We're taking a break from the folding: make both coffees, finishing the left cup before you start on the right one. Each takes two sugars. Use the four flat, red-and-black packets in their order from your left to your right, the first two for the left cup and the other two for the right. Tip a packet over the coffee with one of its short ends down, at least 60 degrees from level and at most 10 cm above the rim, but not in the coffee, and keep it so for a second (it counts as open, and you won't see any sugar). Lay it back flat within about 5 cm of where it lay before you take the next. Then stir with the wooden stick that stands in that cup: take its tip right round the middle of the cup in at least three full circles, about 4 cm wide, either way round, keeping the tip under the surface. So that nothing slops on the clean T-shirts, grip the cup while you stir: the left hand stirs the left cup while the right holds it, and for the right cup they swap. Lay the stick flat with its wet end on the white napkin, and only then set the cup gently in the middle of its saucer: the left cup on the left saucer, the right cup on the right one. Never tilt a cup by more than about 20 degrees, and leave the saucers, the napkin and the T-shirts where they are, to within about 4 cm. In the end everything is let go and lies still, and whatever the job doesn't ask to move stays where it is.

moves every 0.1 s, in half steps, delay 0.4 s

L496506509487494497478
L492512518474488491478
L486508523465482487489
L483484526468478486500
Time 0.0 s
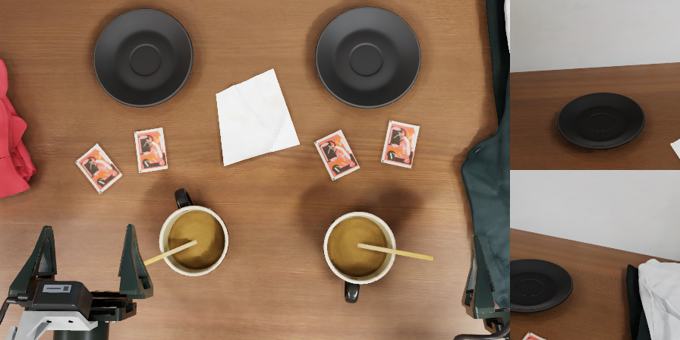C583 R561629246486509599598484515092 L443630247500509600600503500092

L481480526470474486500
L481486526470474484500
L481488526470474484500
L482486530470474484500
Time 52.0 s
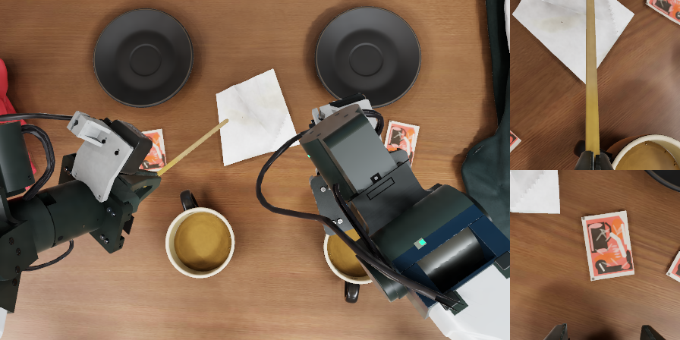C583 R519644265491595531596499530034 L459641262554577533575473440004

R498488519499492504500 L524544544527526484496
R484482513503492505500 L521540524519522486496
R484482512503494505500 L521552512519524486496
R484484512503494505500 L518560517528524486496
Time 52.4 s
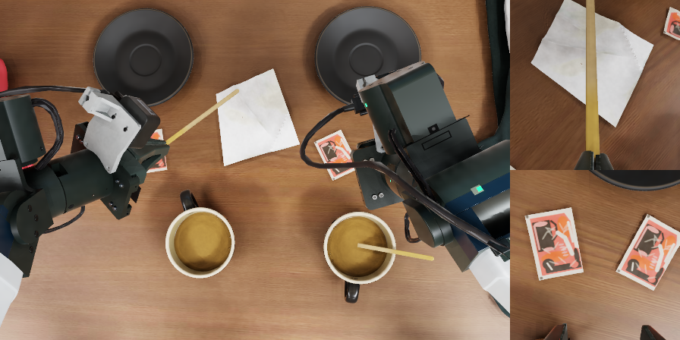C583 R531645270495597524596498527034 L460645274560570540569481430004

R484482512503496505500 L516554507520520488496
R488486509503496504500 L514568491512520487496
R493494504 L511564494516518488496
L509566494514516489496
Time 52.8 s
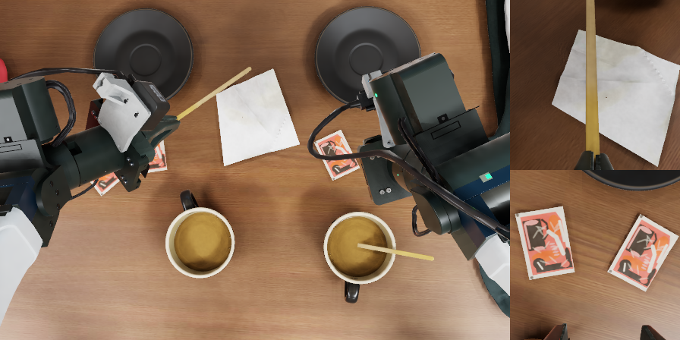C583 R531645271495597524596498529034 L462651282565562544562490422004

L506564480504512491496
L504550479502508491496
L502540479503506493496
L500536480501506494496
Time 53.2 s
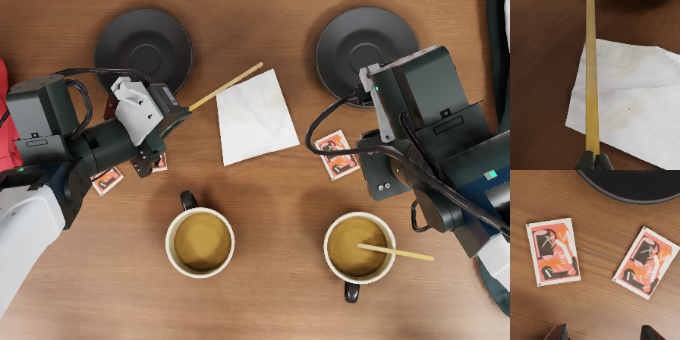C583 R529643272493597525595500530034 L464663286571554545555497416004

L500532480501506494496
L500526482501504494496
L500522480501504494496
L499524478499504494496
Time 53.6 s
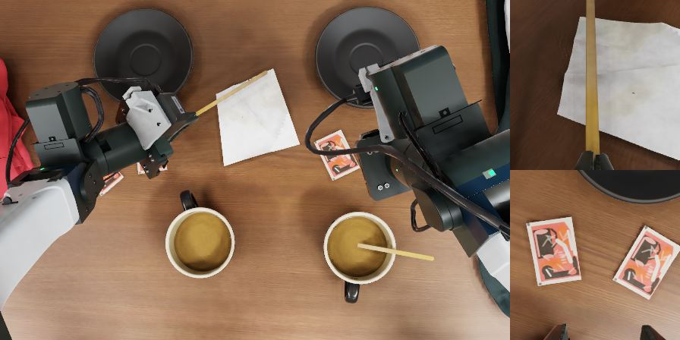C583 R529643272493597525595500530034 L465669286572553544553498415004

L500526480499504494496
L500522480501504494496
L500514480501504494496
L499508478499504494496
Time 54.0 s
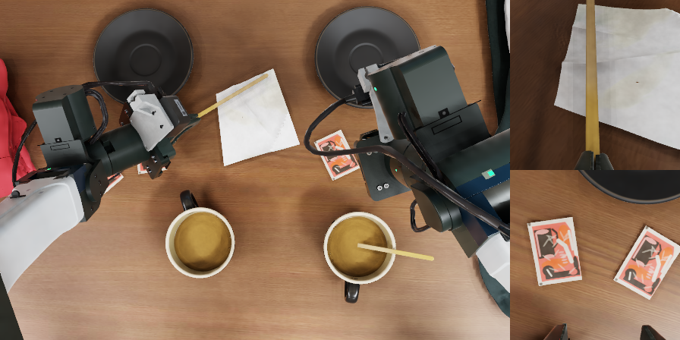C583 R529643272492597525595500531034 L465673286573553544553498415004

L499506478499504494496
L500506480499504494496
L500506480499504494496
L501506484
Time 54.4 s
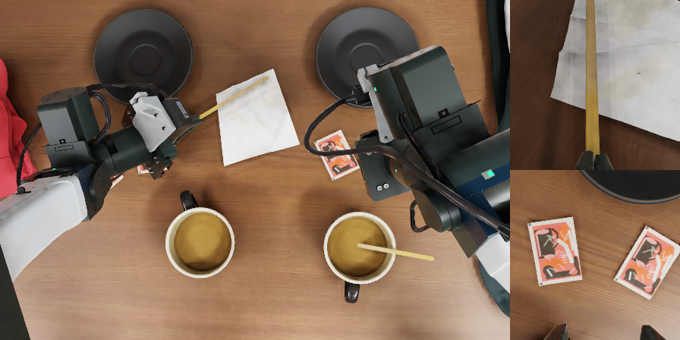C583 R529643272492597525595500531034 L465675286573552544552498415004

L501504487
L501502494
hold
hold
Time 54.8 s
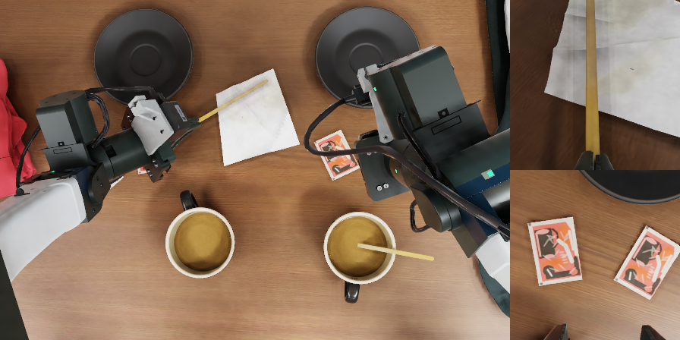C583 R529643272492597525595500531034 L465675285574552543552497414004

hold
hold
L500500500500498500518
L500500500500498500518
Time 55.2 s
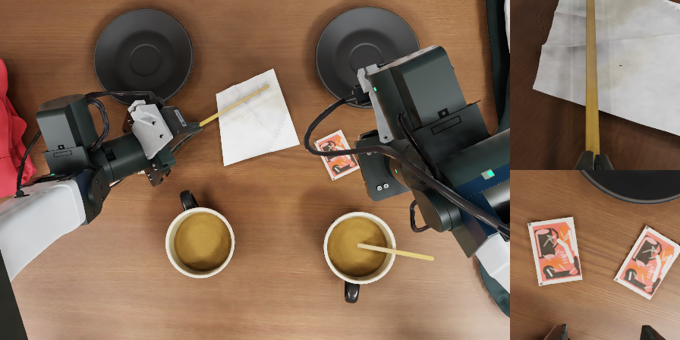C583 R529643272492597525595500531034 L465676283575551542551497414004

L500478500502498500513
L500456500504498501500
L498438492501494506500
L496422489502490510500
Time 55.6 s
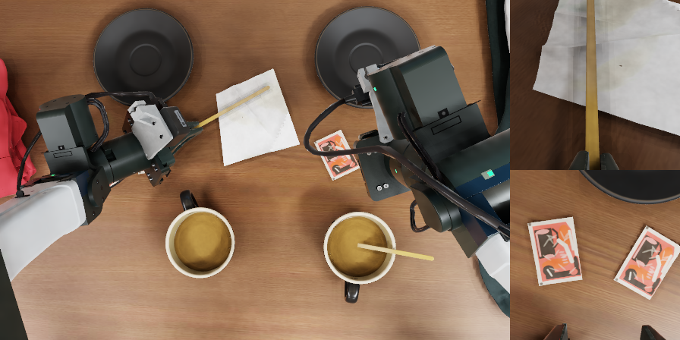C583 R529643272492597525595500531034 L465676283575550543551497414021

L491422477497482515500
L489434466490474520500
L489444455483470524500
L488448453481468526500
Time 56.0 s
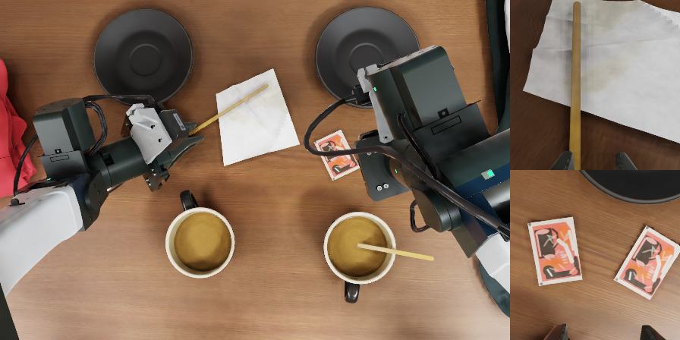C583 R529643272492597525595500531034 L465670281574552543552496415021

L484454452479466529500
L481458451479464529500
L479470447479464529500
L478480443481462528500
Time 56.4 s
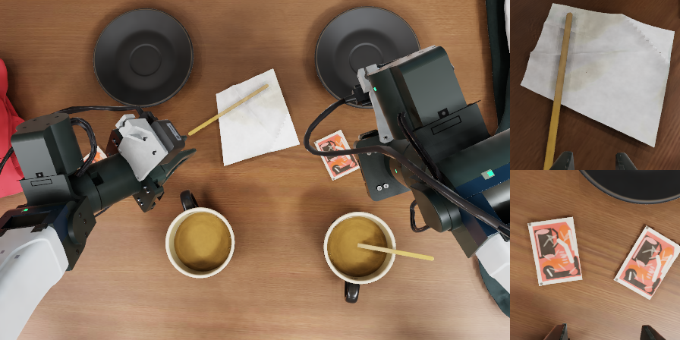C583 R529643272492597525595500531034 L464661272564562545561493421021

L476492444481464528500
L477498450483466526500
L475500460486470523500
L481498477494478518500
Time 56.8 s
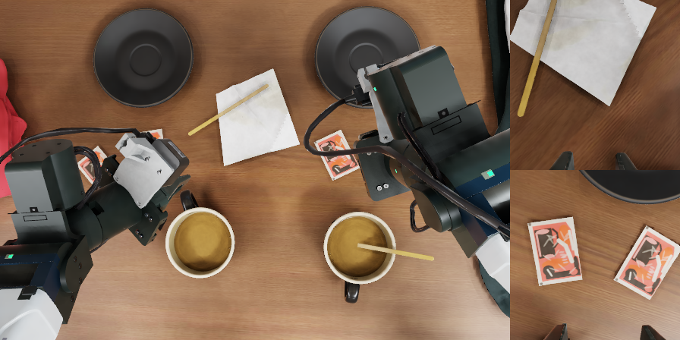C583 R529643272492597525595500531034 L463655261549576543572492431021

L482498481497480515500
L486498481497484513500
L489498476495484513500
L490494482497486513500
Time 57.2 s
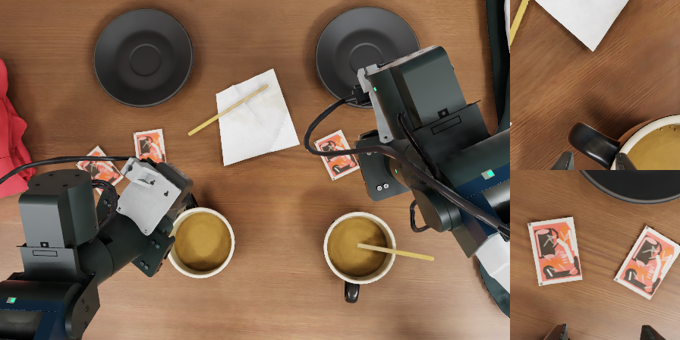C583 R529643272492597525595500531034 L461655253536584541581494441021

L488494484498486511500
L488496484498486511500
L488496484498488511500
L491496486498490511500
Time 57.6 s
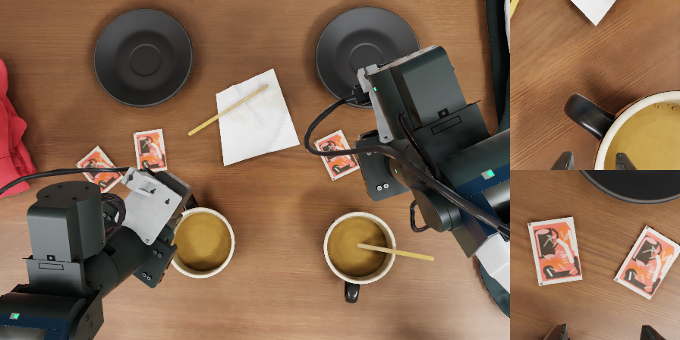C583 R529643272492597525595500531034 L460656249530587539584495445021

L491494494502492508500
L493494497504494507500
L493494497503494505500
L494494499503496505500
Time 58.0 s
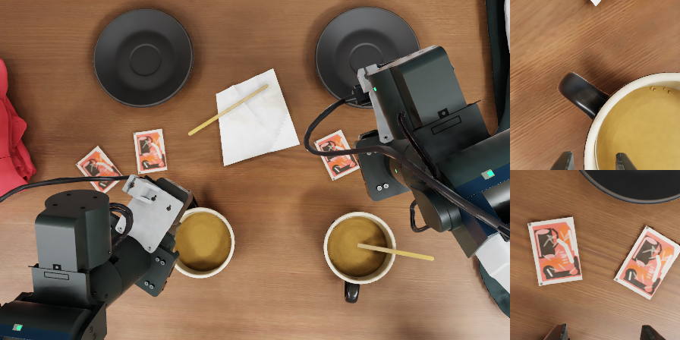C583 R529643272492597525595500531034 L460656247526589537586496449021

L494494499503496505500
L494494499503496505500
L496494499
L496498499
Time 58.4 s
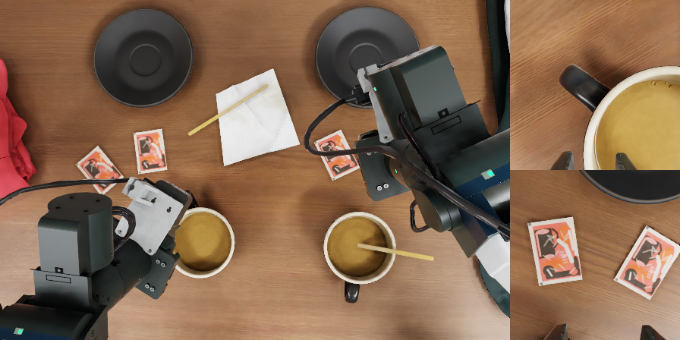C583 R529643272492597525595500531034 L459656246525589537587497450021

hold
hold
hold
hold
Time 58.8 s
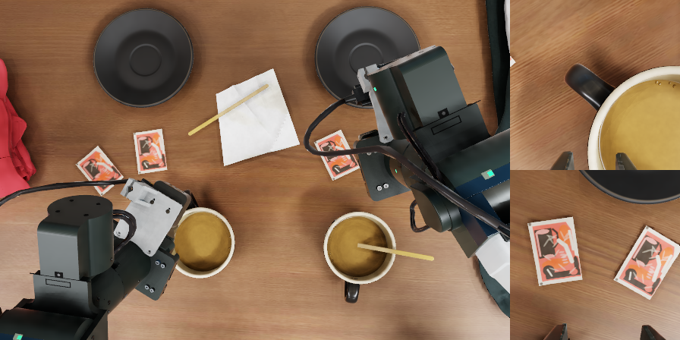C583 R529643272492597525595500531034 L459655246523589539587499451021

hold
L505514503500500500513
L508530507500500500513
L506526507500500500506
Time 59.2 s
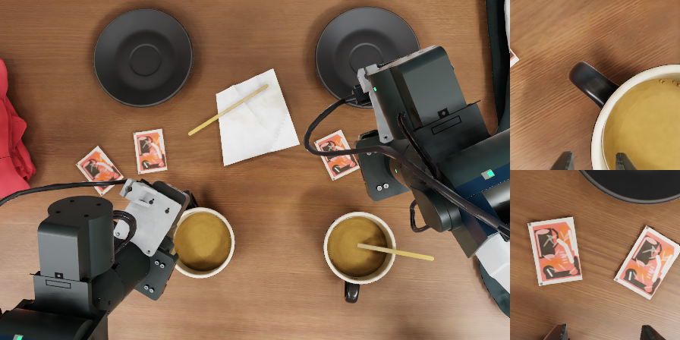C583 R529643272492597525595500531034 L458655246522589539588500452021

L503530505
L504528509
L504532507
L501524504
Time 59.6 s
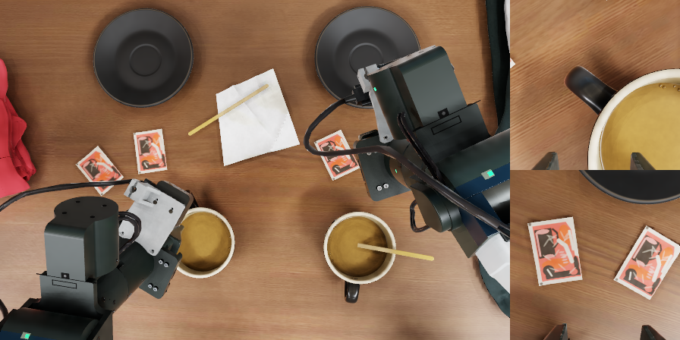C583 R529643272492597525595500531034 L459658247522589539587500451033

L501518504
L501516506
L501520504
L501522504
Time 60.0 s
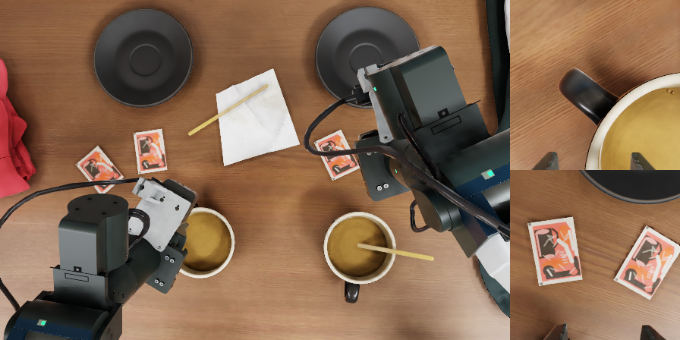C583 R529643272492597525595500531034 L460662247522589539587500451033

L501522504
L501518504
L500512502
L500506502
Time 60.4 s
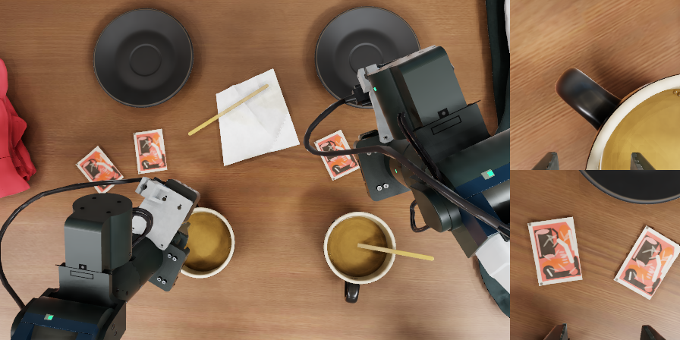C583 R529643272492597525595500531034 L460664248522589540587500452033

L501504504
L501504504
L501504504
L500504502
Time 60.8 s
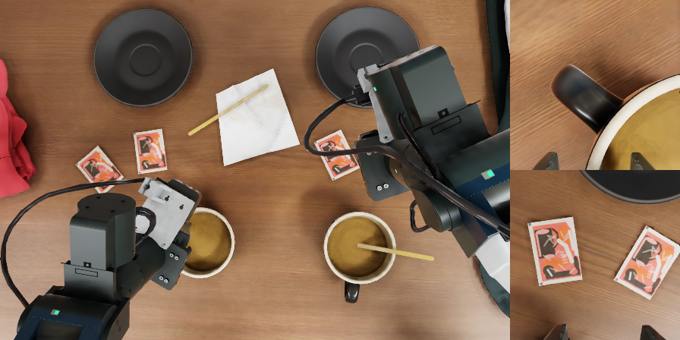C583 R529643272492597525595500531034 L460666248522589539588500452033

hold
L500500502500500500466
L500500502500500500466
L500500502500500500488
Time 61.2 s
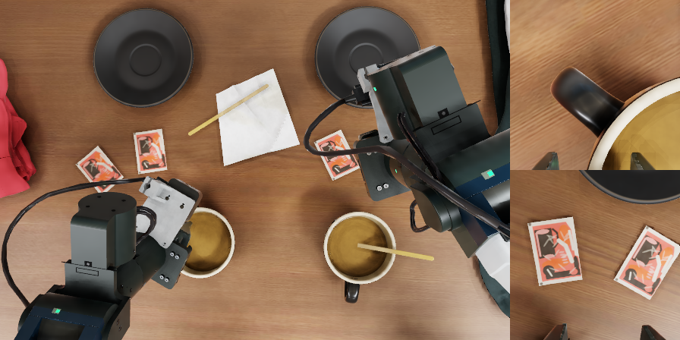C583 R529643272492597525595500531034 L460666248522589539588500452033

L500500500500500500492
L500500500500500500492
L500500500500500500492
hold
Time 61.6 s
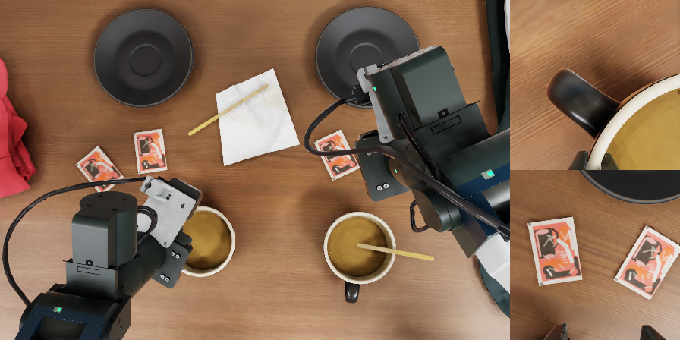C583 R529643272492597525595500531034 L460667248522589539587500452009

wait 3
L500476500
L500452500
L497428517
L497410544509500496492
L491398586517502492492
L485398605518502490492
L481412606516504490492
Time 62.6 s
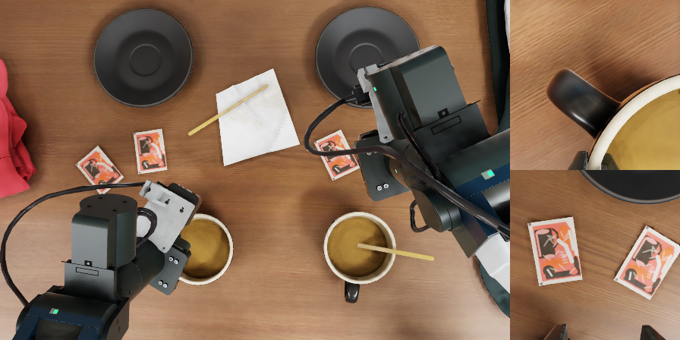C583 R529643272492597525595500531034 L459666244520592533588498452009

L484422599514506489492
L492432579512508489492
L491438584512508489492
L490440588512508489492
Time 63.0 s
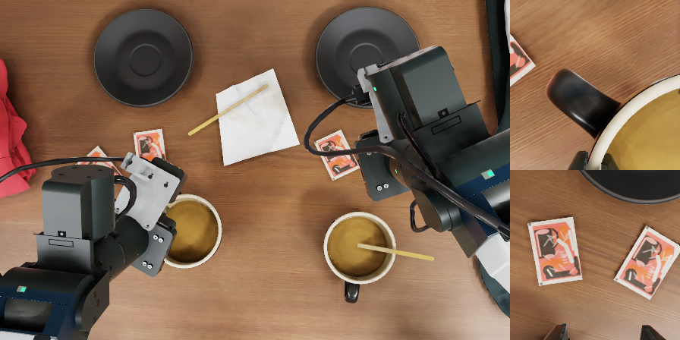C583 R529643272492597525595500531034 L455656255518592534589499454009

L491446582514506489492
L487452584514506491492
L486458587514506489492
L487462583514506489492
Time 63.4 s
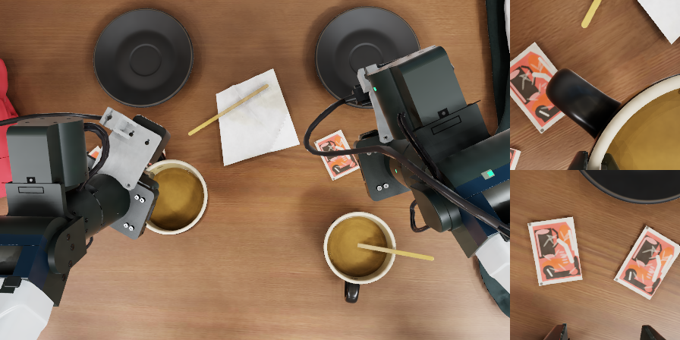C583 R529643272492597525595500531034 L452652266519593532588498453009

L485462585514506489492
L482460592514506491492
L487460584514506491492
L483462585514504491492
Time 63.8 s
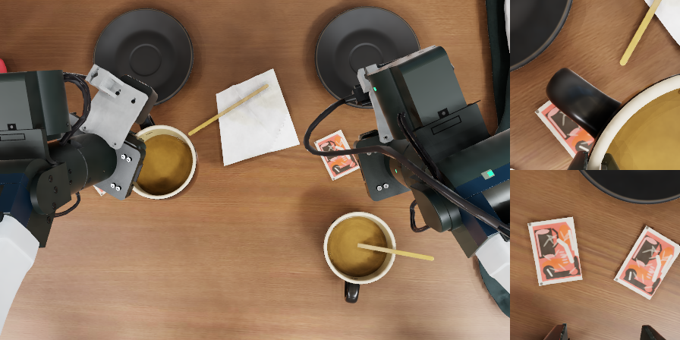C583 R529643272492597525595500531034 L448652276520593532589497454009

L482462590512504489492
L483460583514504489492
L479462586514504489492
L480462588514506489492
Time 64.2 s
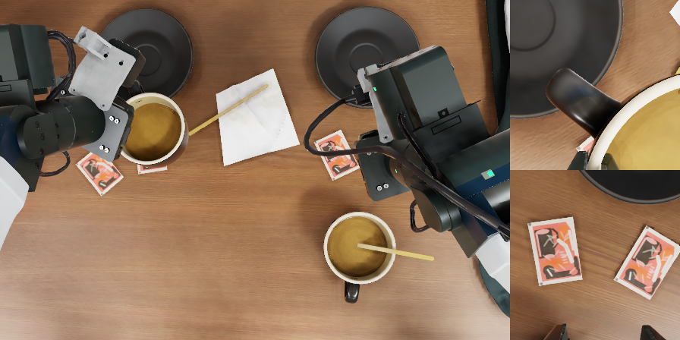C583 R529643272492597525595500531034 L444653287520593532588497453009

L483460583514506491492
L482470581514504491492
L482476581514504491492
L487474566514504491492
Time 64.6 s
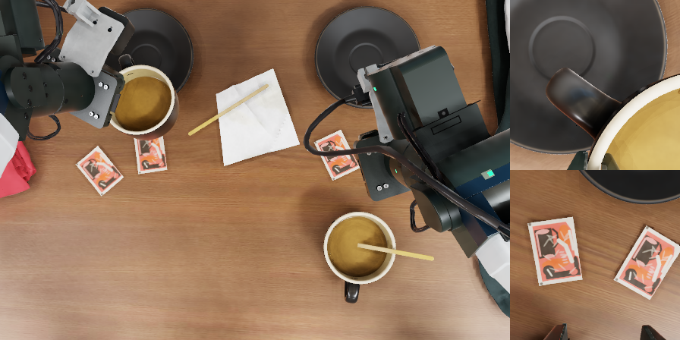C583 R529643272492597525595500531034 L441654297521593531588496453009

L487482556512504489492
L490484549512504489492
L493480553516504490492
L495484544514504491492
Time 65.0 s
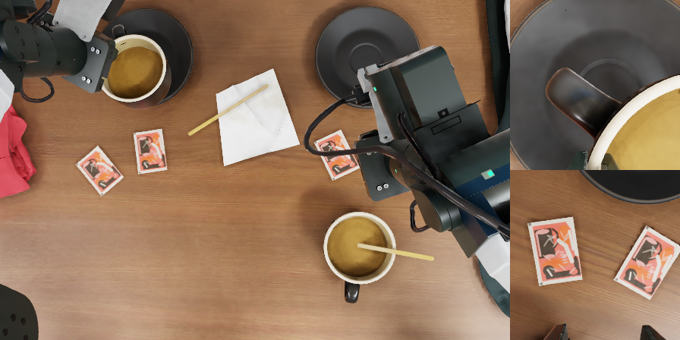C583 R529643272492597525595500531034 L437657308521592532588496453009

L496480542516504490492
L496476540516504490492
L497474533514504491492
L496480528513504493492
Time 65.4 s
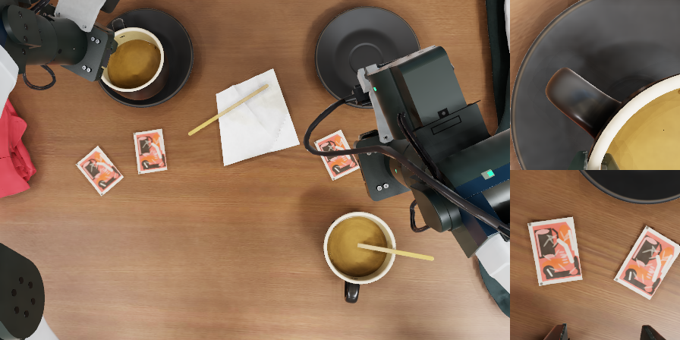C583 R529643272492597525595500531034 L435663312522593530588494453009

L497486525513504493492
L496492521511502494492
L497498515507502492492
L498504509505502493492
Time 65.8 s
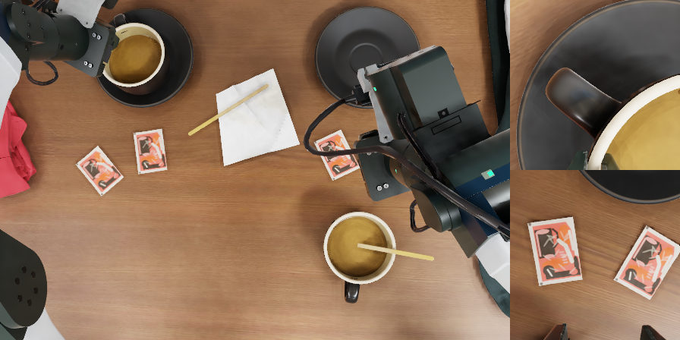C583 R529643272492597525595500531034 L435664314523592532588495453009

L497504507505502493492
L497504507503502493492
L498504500501502494492
L498504500501502494492
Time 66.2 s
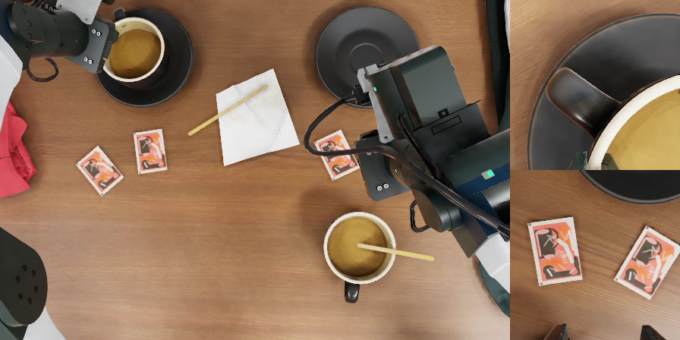C583 R529643272492597525595500531034 L435664316523591535588496452009

L498506500501502494492
L498504500501502494492
L498504500501502494492
L498504500
L500504500
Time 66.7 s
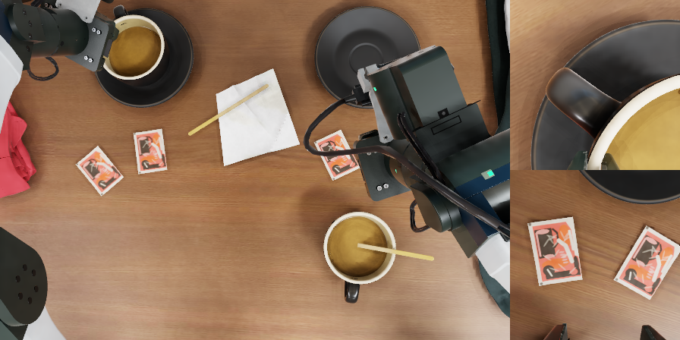C583 R529643272492597525595500531034 L435664317523590536588497452009

hold
hold
hold
hold
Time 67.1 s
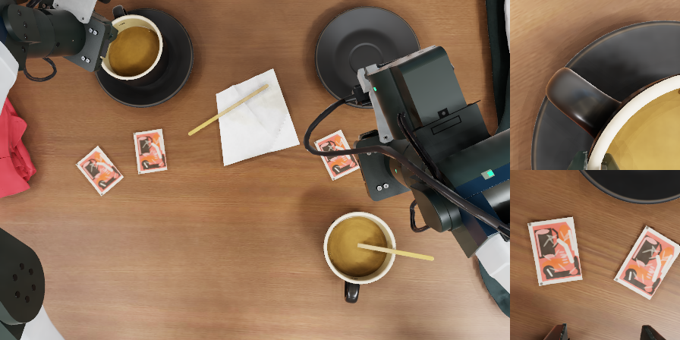C583 R529643272492597525595500531034 L434664317526589537587494452009

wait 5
R490528502491496498540 L500502500500500500526
R480556502485492495540 L500502500500500500526
R478570503482490494524 L500502498498500500519
R473580499480488492505 L500492498
R470576504480486494500 L500486500
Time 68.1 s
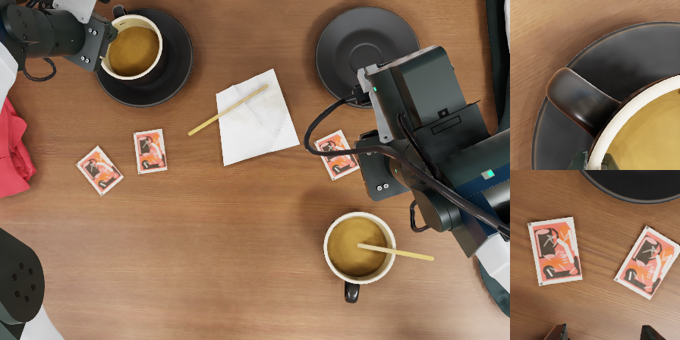C583 R529643272493597525595500531054 L435664317526589537587494451015

R469568507483486495500 L498486500
R471572506483486497500 L498472502507500503500
R472576504485486497500 L499460504513500503500
R477568505487488497500 L498454502515500503500
